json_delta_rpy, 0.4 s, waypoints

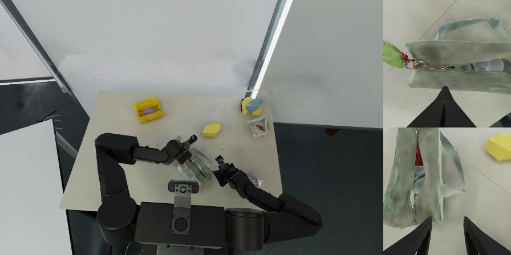R 291 -142 187, 49 46 -74, 67 -74 -1, 38. L 353 30 207, 26 -16 -95, -70 -71 -8, 0. Camera -92 -28 1243, 50 2 -86, 7 -100 1

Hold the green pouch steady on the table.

{"right": {"position": {"x": -0.3, "y": 12.7, "z": 9.6}, "rotation": {"roll": 1.3, "pitch": -2.8, "yaw": 0.6}, "grip": 0.37}, "left": {"position": {"x": -2.8, "y": -12.4, "z": -2.6}, "rotation": {"roll": 1.7, "pitch": 1.9, "yaw": -1.8}}}
